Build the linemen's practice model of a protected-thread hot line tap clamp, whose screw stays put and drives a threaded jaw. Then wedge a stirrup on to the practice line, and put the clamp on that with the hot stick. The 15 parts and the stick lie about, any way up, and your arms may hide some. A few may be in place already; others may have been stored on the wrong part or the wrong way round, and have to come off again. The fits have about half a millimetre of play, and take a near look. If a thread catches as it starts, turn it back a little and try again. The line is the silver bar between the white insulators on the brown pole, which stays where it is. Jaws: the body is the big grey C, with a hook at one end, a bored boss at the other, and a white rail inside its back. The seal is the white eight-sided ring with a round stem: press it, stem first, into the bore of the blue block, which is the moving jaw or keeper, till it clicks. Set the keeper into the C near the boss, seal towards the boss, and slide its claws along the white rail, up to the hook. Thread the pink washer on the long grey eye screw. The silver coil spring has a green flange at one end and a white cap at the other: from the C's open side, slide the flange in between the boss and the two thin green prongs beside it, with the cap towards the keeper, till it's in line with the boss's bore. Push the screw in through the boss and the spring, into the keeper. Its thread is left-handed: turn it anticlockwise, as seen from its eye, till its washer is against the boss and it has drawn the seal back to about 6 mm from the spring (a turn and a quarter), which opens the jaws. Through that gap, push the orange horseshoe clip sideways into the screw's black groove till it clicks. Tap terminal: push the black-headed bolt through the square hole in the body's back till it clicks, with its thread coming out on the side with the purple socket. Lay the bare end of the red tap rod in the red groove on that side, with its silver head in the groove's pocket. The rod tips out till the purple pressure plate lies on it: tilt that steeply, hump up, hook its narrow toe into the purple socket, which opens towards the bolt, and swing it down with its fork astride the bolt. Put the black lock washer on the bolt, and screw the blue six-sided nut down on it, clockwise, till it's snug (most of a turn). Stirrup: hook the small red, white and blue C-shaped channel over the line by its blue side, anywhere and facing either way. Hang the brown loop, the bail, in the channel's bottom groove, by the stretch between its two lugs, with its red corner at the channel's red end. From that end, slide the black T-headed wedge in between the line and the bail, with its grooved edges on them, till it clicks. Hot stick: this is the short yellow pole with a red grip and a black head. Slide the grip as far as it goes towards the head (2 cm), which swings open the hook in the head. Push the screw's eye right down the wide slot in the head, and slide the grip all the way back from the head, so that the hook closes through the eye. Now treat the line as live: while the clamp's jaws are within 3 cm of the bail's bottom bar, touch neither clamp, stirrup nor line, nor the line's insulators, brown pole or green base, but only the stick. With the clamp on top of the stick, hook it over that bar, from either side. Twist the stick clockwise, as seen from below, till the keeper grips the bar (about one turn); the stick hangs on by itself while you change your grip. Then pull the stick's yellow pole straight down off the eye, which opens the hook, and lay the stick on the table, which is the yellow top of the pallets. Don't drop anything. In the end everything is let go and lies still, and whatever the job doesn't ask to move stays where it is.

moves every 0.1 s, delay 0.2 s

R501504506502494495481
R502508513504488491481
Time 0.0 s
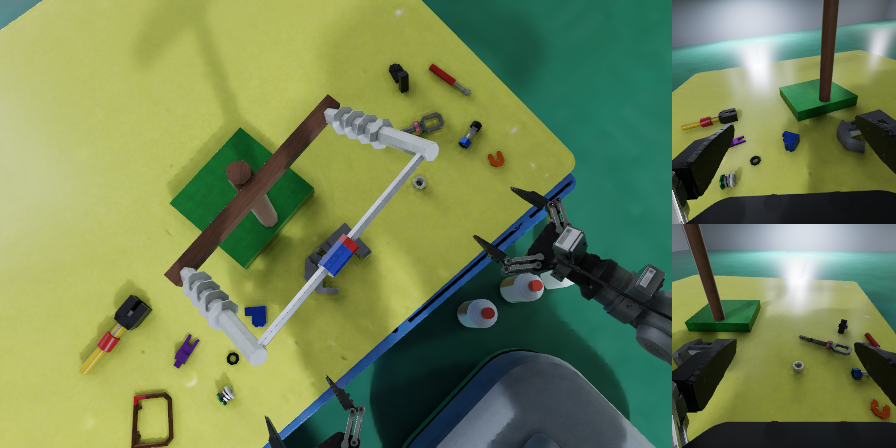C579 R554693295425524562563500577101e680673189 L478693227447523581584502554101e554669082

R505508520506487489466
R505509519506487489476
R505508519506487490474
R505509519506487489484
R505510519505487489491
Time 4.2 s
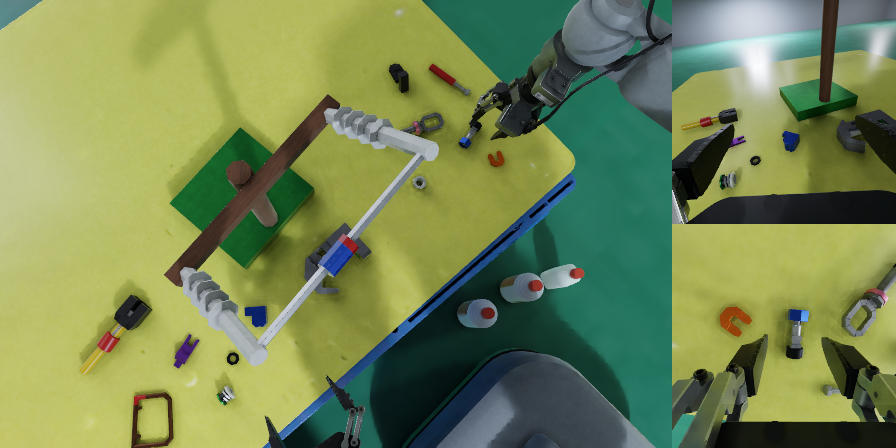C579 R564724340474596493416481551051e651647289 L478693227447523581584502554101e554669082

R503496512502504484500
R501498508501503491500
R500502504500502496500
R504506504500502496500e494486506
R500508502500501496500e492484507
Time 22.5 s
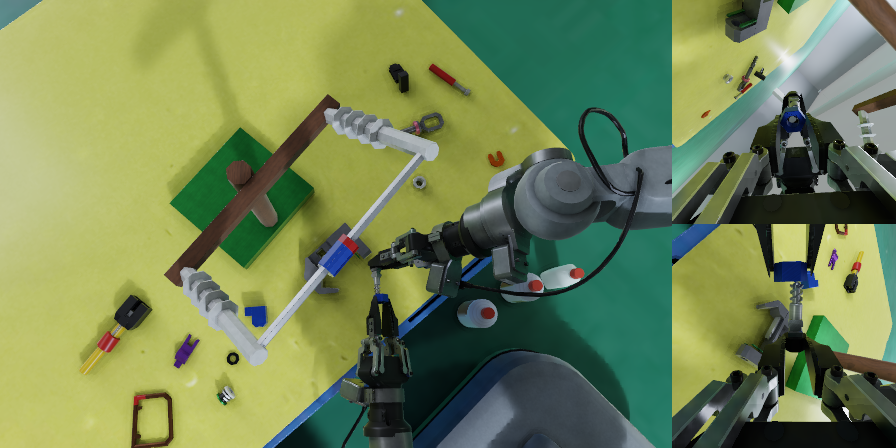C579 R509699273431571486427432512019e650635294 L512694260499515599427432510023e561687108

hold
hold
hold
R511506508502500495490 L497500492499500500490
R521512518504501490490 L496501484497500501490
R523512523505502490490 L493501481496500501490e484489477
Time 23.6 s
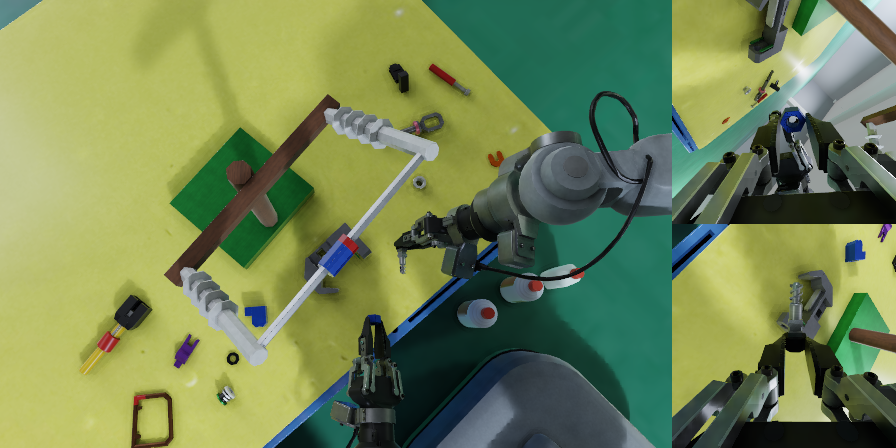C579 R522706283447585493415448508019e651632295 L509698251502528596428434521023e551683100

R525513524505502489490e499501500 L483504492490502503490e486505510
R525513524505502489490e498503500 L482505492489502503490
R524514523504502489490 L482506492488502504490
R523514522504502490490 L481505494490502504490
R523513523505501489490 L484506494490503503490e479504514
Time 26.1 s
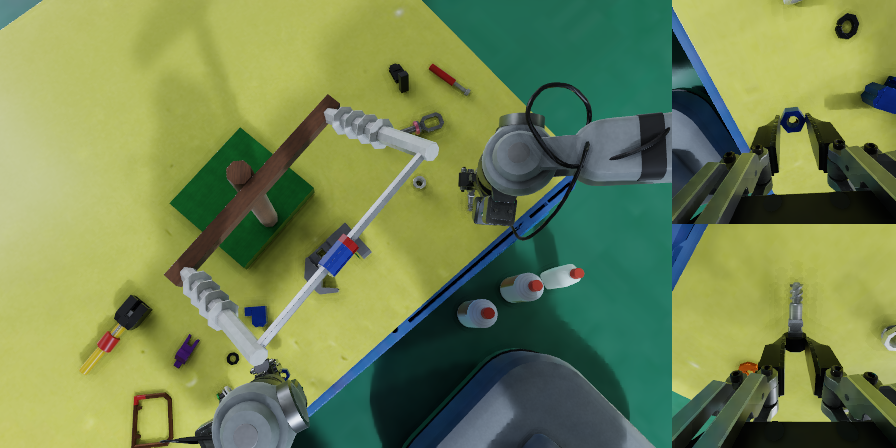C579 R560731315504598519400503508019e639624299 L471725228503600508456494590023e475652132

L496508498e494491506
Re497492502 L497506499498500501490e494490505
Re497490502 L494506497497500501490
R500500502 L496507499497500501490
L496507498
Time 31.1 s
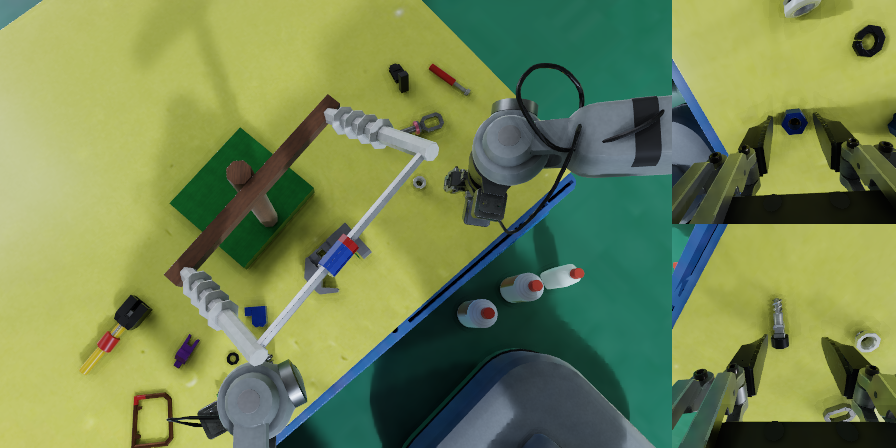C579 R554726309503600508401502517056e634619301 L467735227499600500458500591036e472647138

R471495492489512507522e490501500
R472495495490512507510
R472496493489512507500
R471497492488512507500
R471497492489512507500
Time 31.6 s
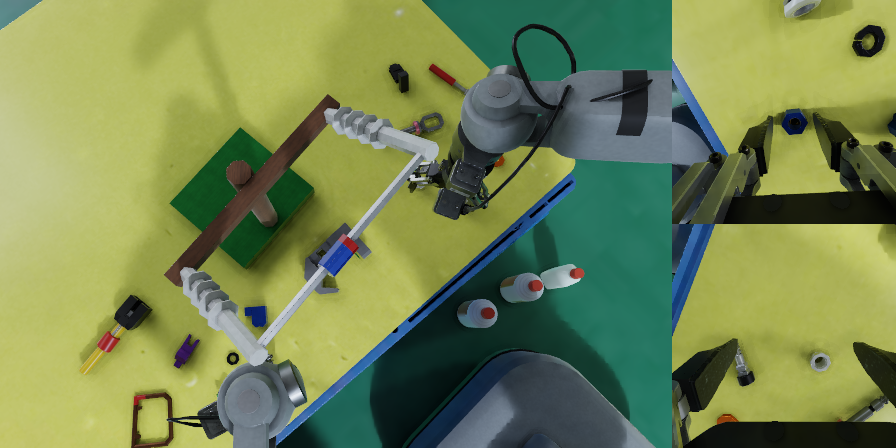C579 R539723304489599487408495538100e631621301 L467735227499600500458500591036e472647138

R472497493489512507500
R472497491489511507500
R472498492489512506500
R471498491488512506500
R473498492489511507500
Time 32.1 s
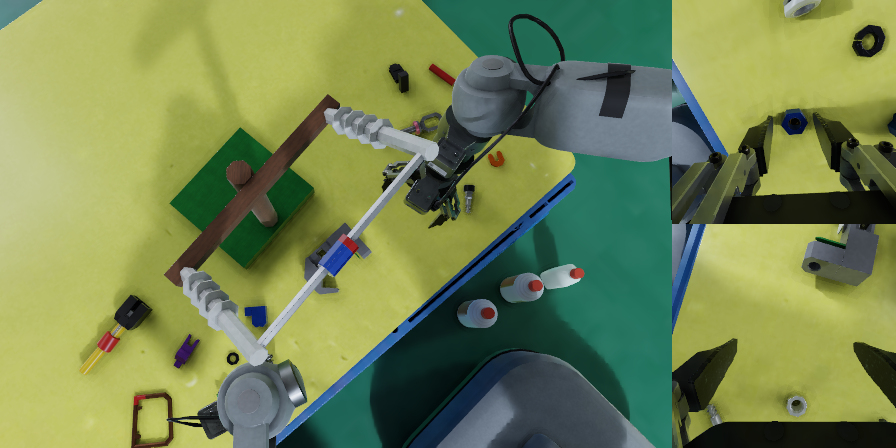C579 R524722298473591470418495557100e628627300 L467735227499600500458500591036e472647138

R478499494491510506500
R484500495493508504500
R486502495495505503500
R489504496497503502500
R491504496498503501500
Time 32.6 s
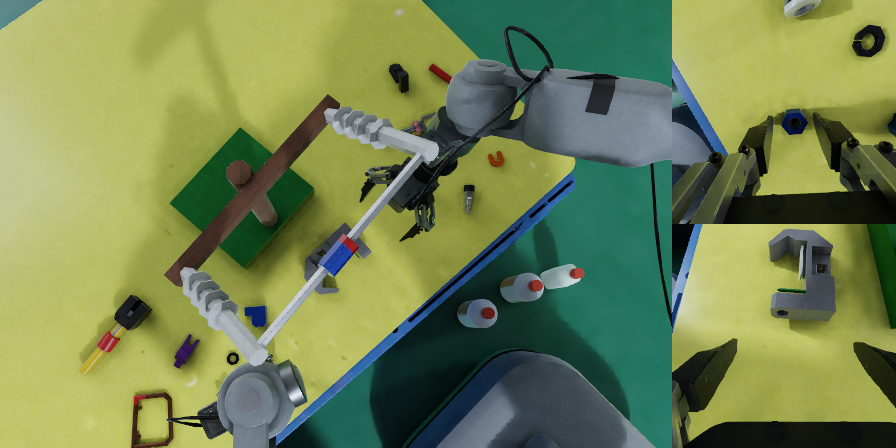C579 R513721293459582461429498571100e626634298 L467735227499600500458500591036e472647138

R492503497498502501500
R493502497498502501500
R493502498498502501500
R493502498498502502500
R493502498499502502500
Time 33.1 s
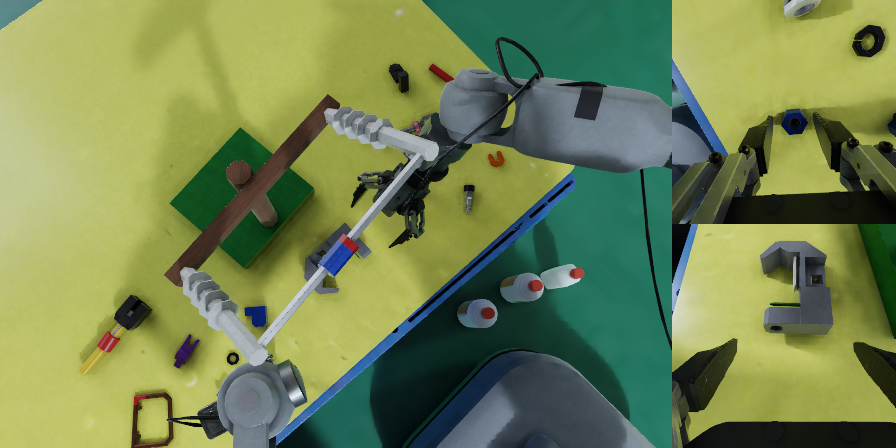C579 R509723291456580459432500574100e624637297 L467735227499600500458500591036e472647138

R497502499
hold
R498499500
R498498500
R499498500
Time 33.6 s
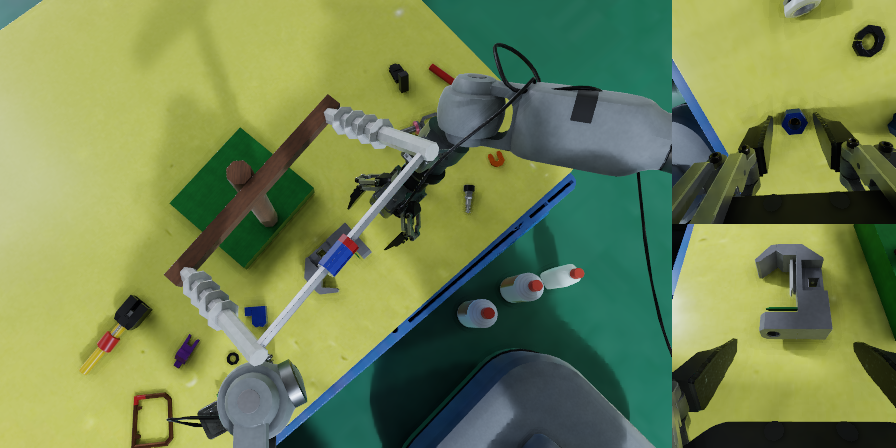C579 R507724291454578459434500575100e624638296 L467735227499600500458500591036e472647138

hold
hold
hold
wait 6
R498503498499500500490
R496505497499500500490
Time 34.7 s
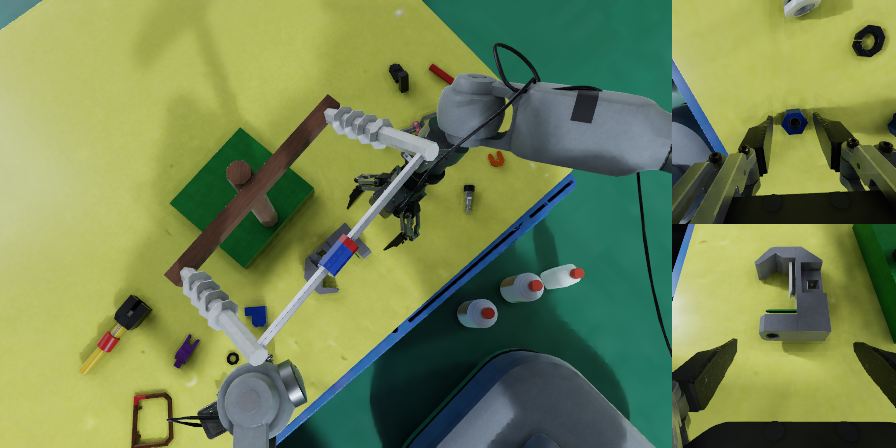C579 R507724290453578459434500575100e624638296 L467735227499600500458500591036e472647138

R493510494500500500493
R492512493
R496510494
R497510496
R496509496
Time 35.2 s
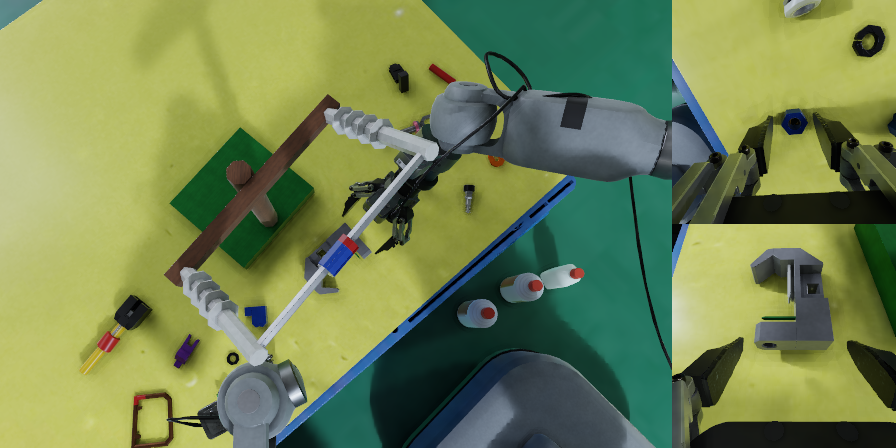C579 R504727288453578458434500575091e622640296 L467735227499600500458500591036e472647138

R497509495
R498509496
R499507498
R498506497
R497507497
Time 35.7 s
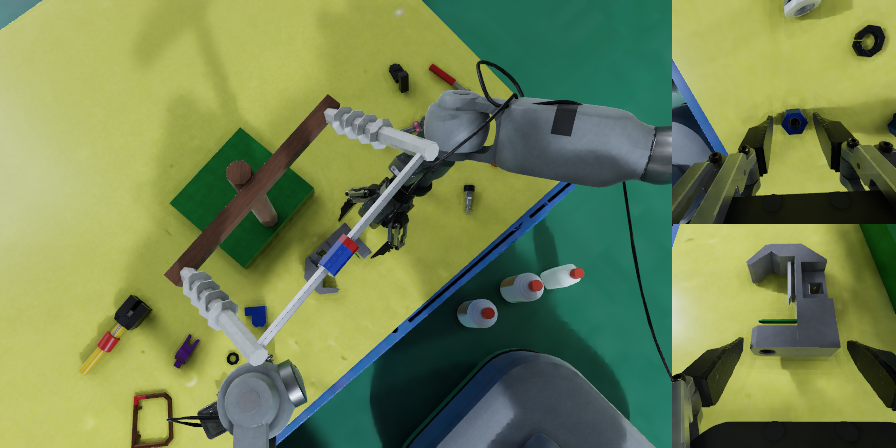C579 R502730287453578458434500575091e620642295 L467735227499600500458500591036e472647138

R497507496
R499505497
R500503499
R501503500
R501502500
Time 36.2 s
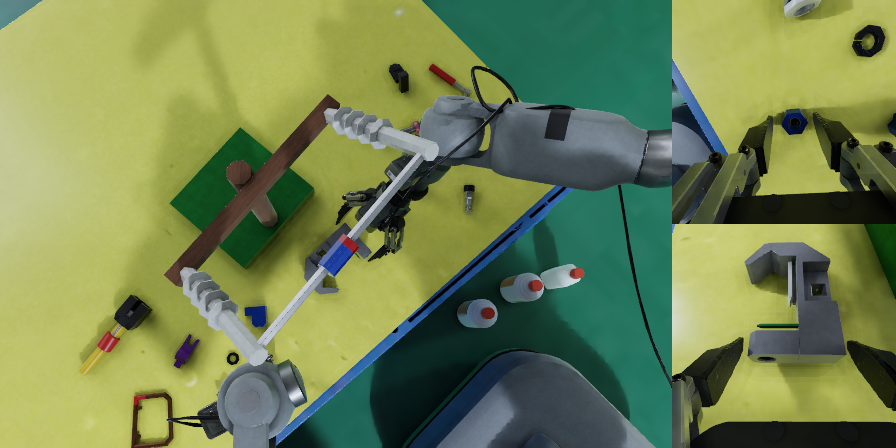C579 R501732286453578458434500575091e618642294 L467735227499600500458500591036e472647138

hold
R500501499500500499460
R500501499500500499460
R500501499500499500460
R500500500500499500460
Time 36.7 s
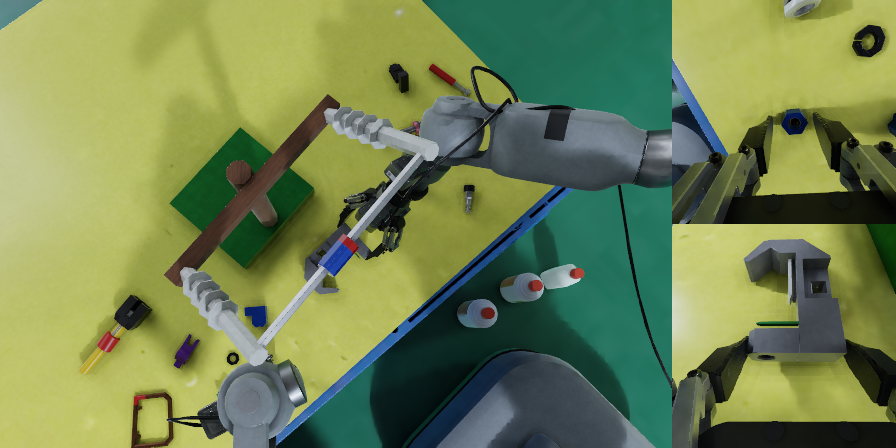C579 R501732286453578459434501575077e618643294 L467735227499600500458500591036e472647138

R500500500500500500460
R500500500500500500460
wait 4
R500487499 L501485500
R501473498499500500490 L502470501
R499470497492503501490 L502473506504502504500
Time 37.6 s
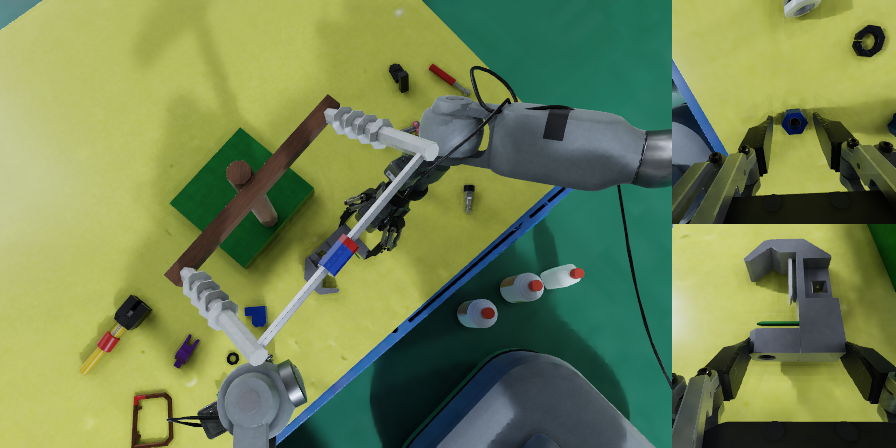C579 R502732286454578458434501575074e618643294 L468735226500600499458501591036e472647137

R498476496485506502490 L502485508507504507500
R502485497483507501490 L506493504506505507500
R504488498483507501490 L507494502506505506500
R502486497483507501490 L507495502506505506508
R502486497484507501490 L506496502506505506508
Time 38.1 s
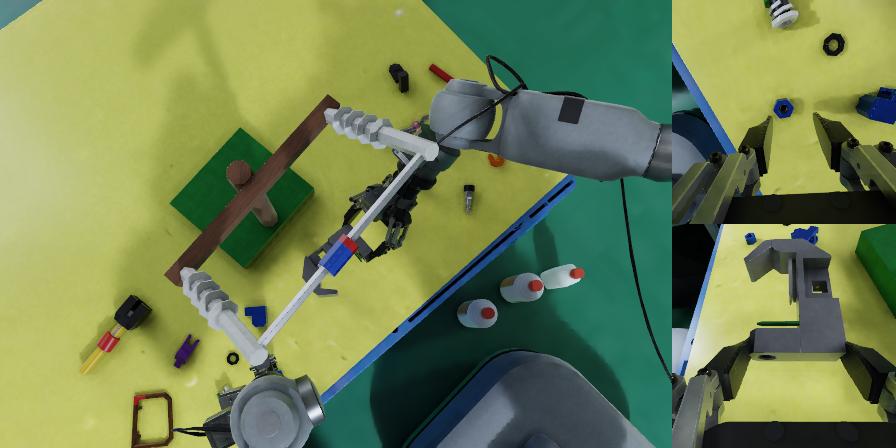C579 R502721283449567446439517578074e621643294 L468725229491599508463489592036e471644133

R502486497484507501490 L508496503506506506505
R503486496483507501490 L508496502505505506500e499493488
R503486495483507501490 L509496502506505505507e500493489
R504487495483507501490 L507495503506506505507
R504486495483507501490 L506496502506506505505
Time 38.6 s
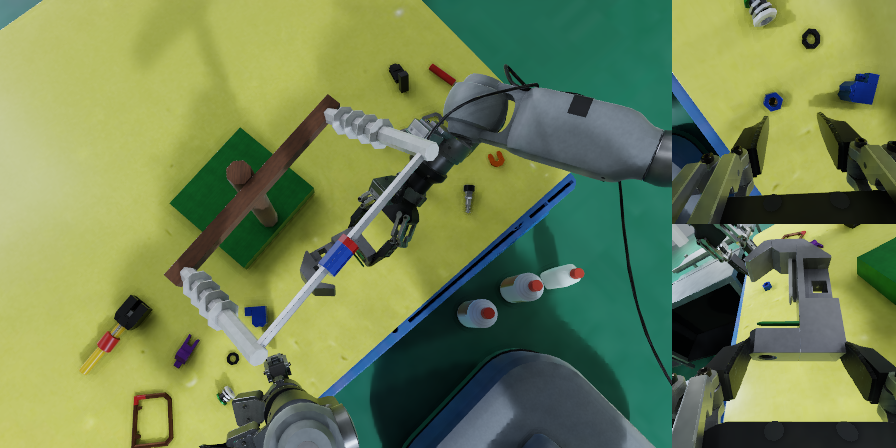C579 R503713280441548435448540576074e624648292 L470723231481596521473475593045e471642126

R504487495483507500490 L508497502506506505500
R504487494483506501490 L510495503508509507506
R503486492483506502490 L512492506511511509506
R504487492483507501490 L515493505511512508500
R505487492483506501490 L516494505511513507500
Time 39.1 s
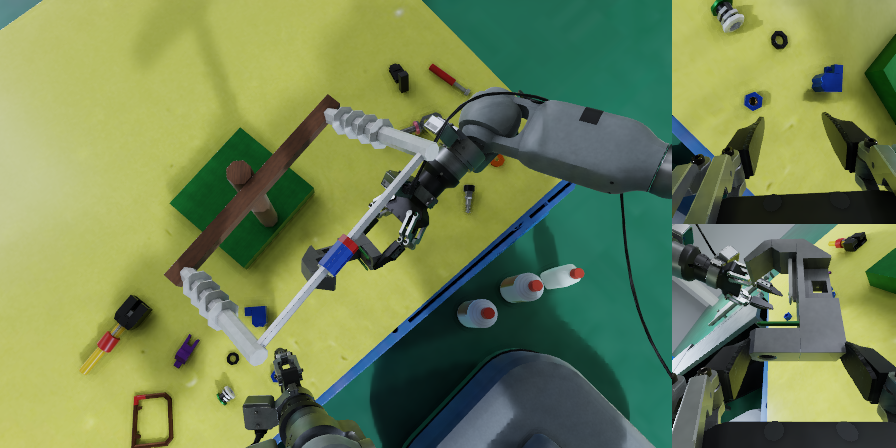C579 R505706277432526431457562566074e630653289 L471718234473588538488458590053e472640118

R505487490483506501490 L514494506511513506500
R504487490483506501490 L514495505510513506500e509495477
R506488489483506501490 L514494505510513505500e509494478
R506488489483506501490 L513493506511513504500
R507490488483506501490 L510492506511513504500
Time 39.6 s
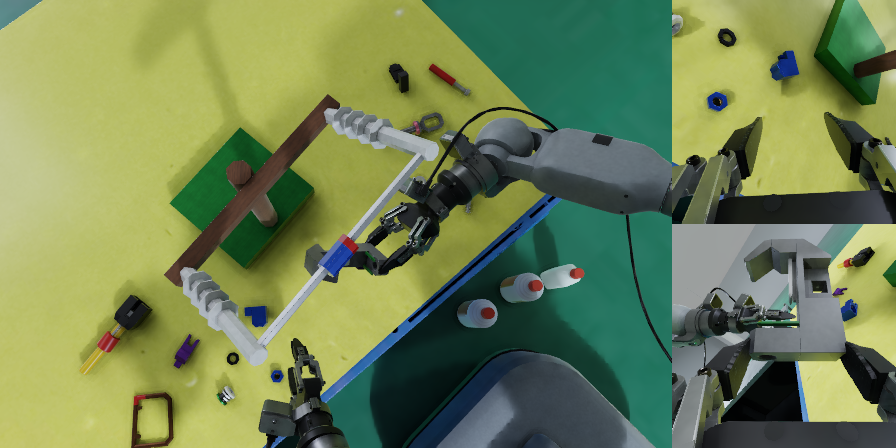C579 R507701273424504435463579548074e637660284 L477714239474574562516440578056e476636107

R506490487483506502490 L510494505510513503500
R506491486483506502490 L510496504509513502500
R507491486483506501490 L509496505509513502500
R507491487483506501490 L509496505509513501500
R507490487483506502490 L508496505509513500500
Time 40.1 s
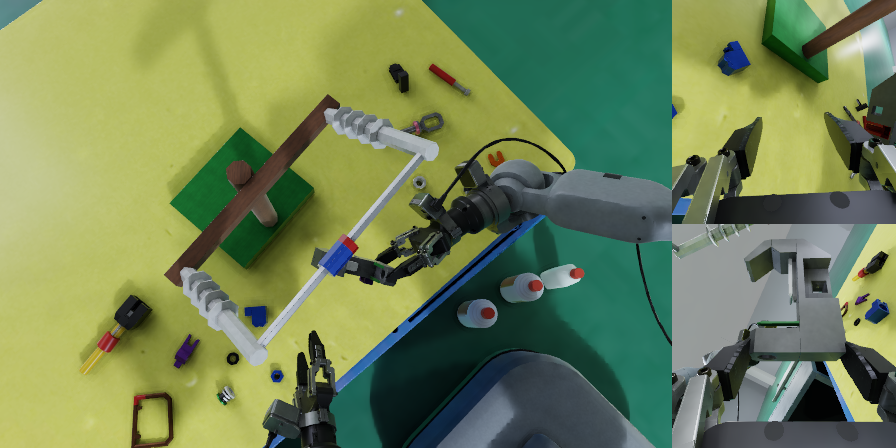C579 R510696267417484447466590526074e646666277 L483707244488557582537426557056e478631099

R504493491490503501490 L507496505509513500500
R502497496497501501490 L507496505508513499500
R500495502 L508496506508513498500
R500497501e499495506 L507494508508513498500
R500497501e498494507 L506494508508513497500
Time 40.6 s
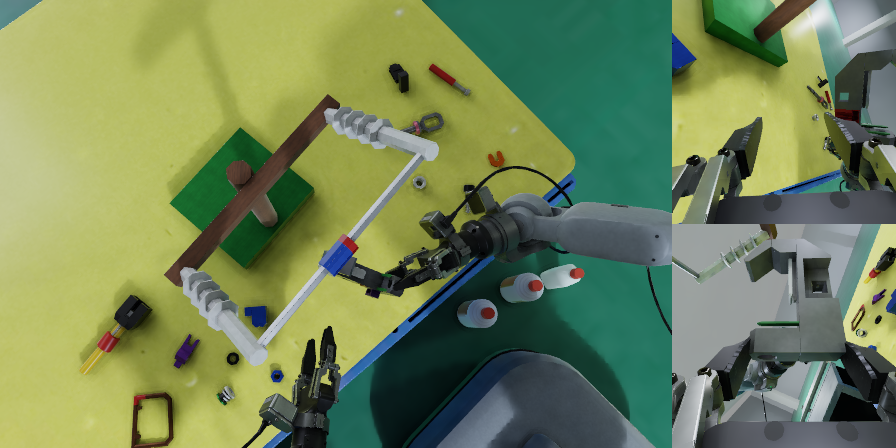C579 R512694263414475456467594512074e652669272 L489703247511541591548418531056e479630099

R500498500 L506493508508513496500
R500497500 L505494509507513496500
R500497501 L505493510507512495500
R500497501 L505493510507512494500e499521519
R500498501 L506495509506512494500e499521521
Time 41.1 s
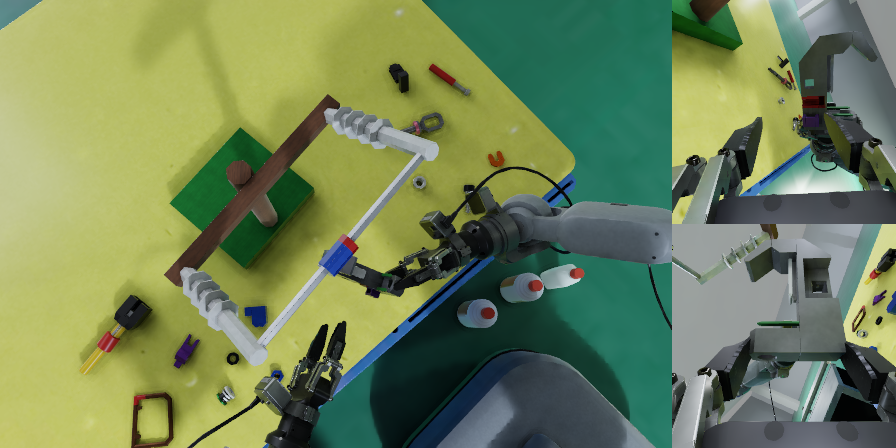C579 R512694263414474457466593512074e652668274 L495698251537525589545411506056e477636104

R500498501 L500497507504506496500
R500497500 L499499507502502498500
R500497500 L504499507501502499500
R500497500 L506498508501503499500
R500498501e499495505 L505498507502503498500
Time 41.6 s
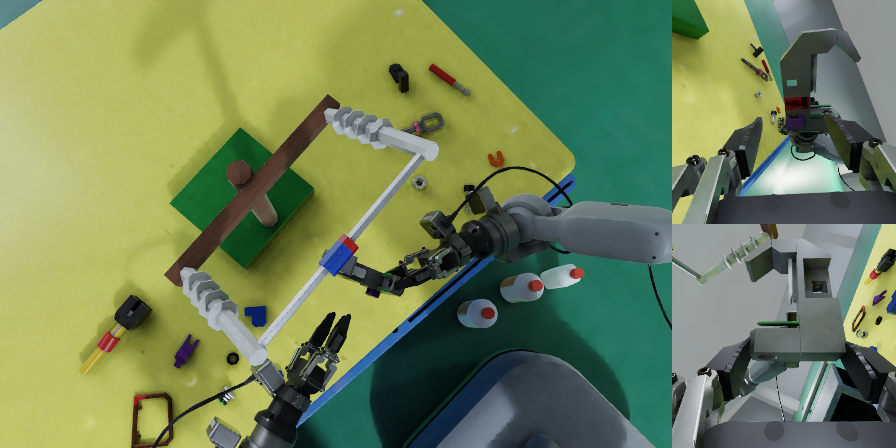C579 R512694263414474457466593512074e652668274 L498696255551515585538408493056e476643112

R500498501e498495506 L504500507502503498500
R500498500 L505502506
R500498501 L505501505500502499500e495498509
R500497501 L504500503e495496507
R500497501 L501501501
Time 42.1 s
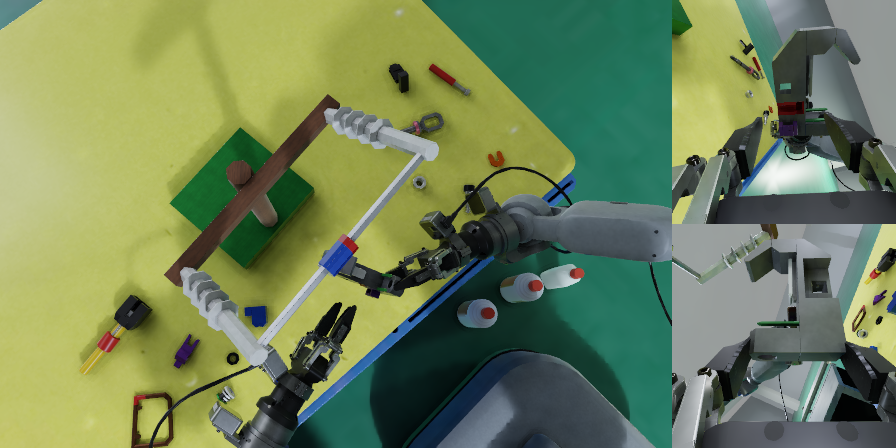C579 R512694263414474457466593512074e651667275 L500695258555511583535407489056e476646116

R500497501
R500497501
R500497501
R500498500
hold
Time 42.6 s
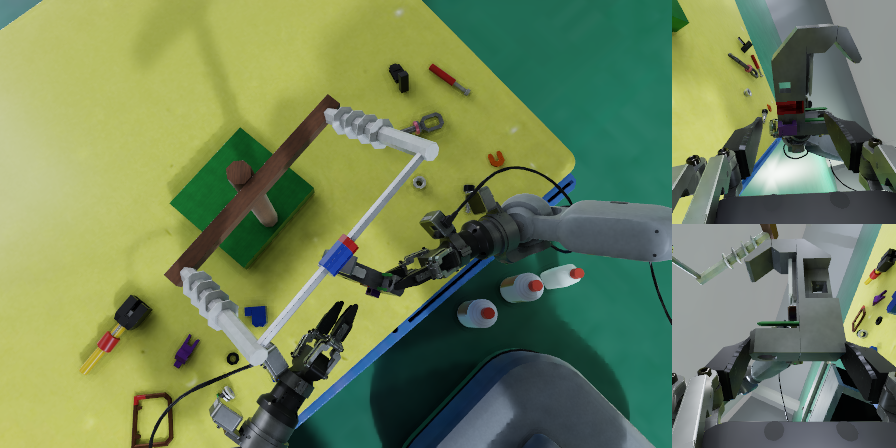C579 R512694263414474457466593512074e651667275 L500695258556511582534407489056e475645118

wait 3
L502499504501500501494
L504499508502500501494
L507500511
L509502513
L509502514
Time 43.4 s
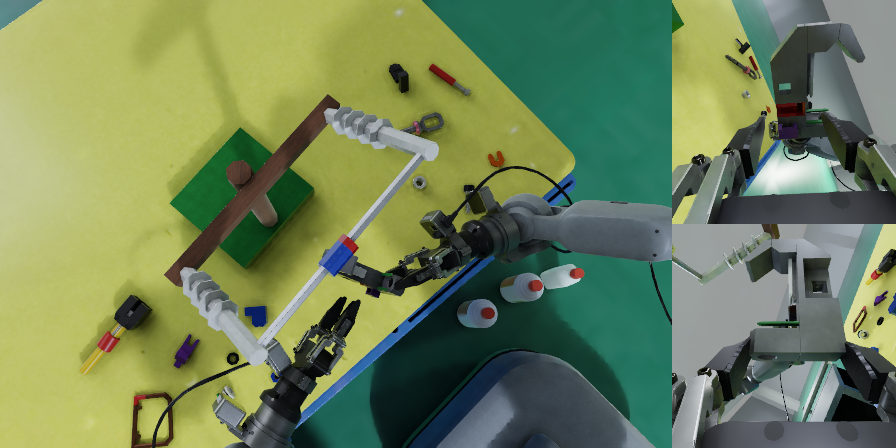C579 R512694263414474457466593512074e651666275 L502695260556510582535407487051e475646119

L508501513
L504500508
L504500507
L504501507e497498507
L505501507e496497508
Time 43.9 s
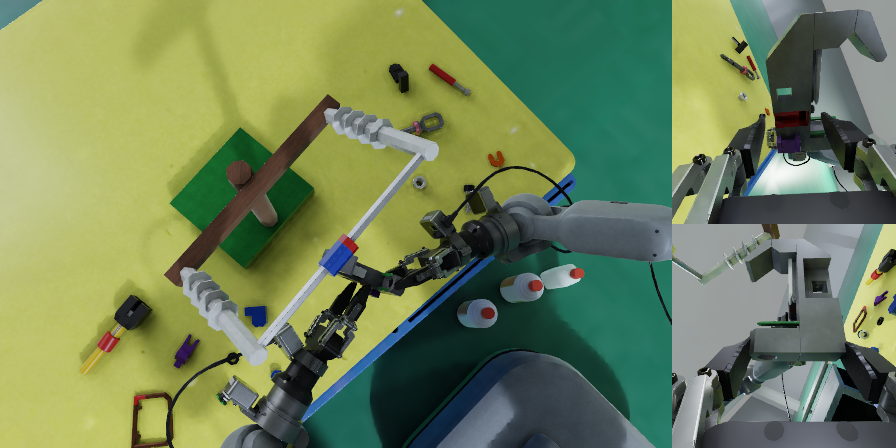C579 R512694263414474457466593512074e651666275 L506696266556510582535407487051e475649123

L504502505
L504502506
L504501506
L503501505
L502500503
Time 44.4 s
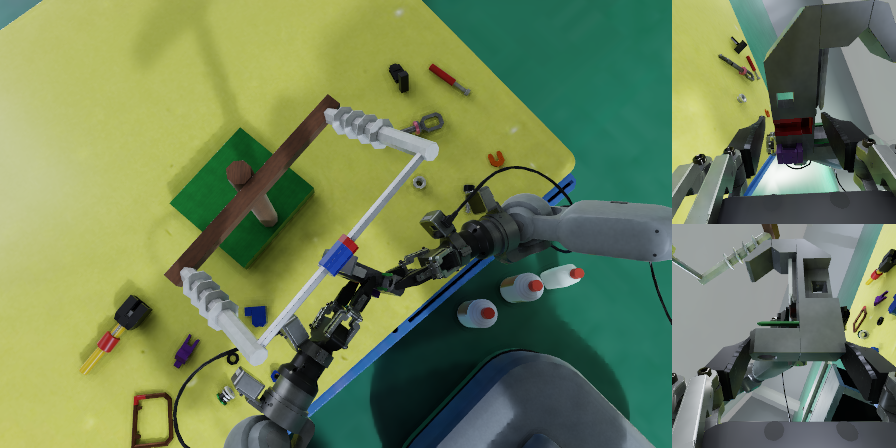C579 R512694263414474457466593512074e651666275 L508696269556510582535407487051e474649126

hold
hold
hold
L500500500500500500460
L500500500500500500460
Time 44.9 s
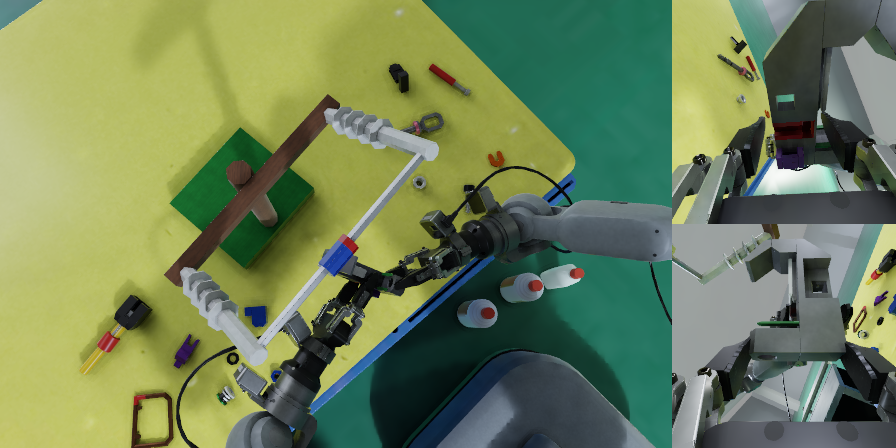C579 R512694263414474457466593512074e651666275 L508696270556510582535407487051e474649127

L500500500500500500462
L500500500500500500468
L500501500500500500468
L500501500500500500467
hold
